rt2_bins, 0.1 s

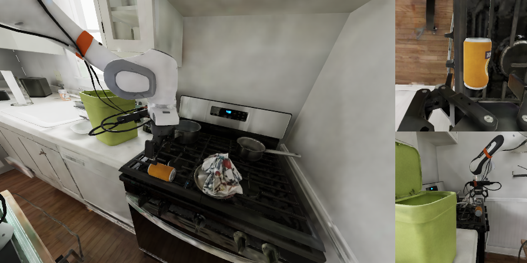R 415 -322 131, -4 2 -100, 99 15 -3, 87. Camera 139 -589 438, 82 37 -44, 46 -88 10

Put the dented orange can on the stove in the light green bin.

0 128 128 129 128 128 128 6
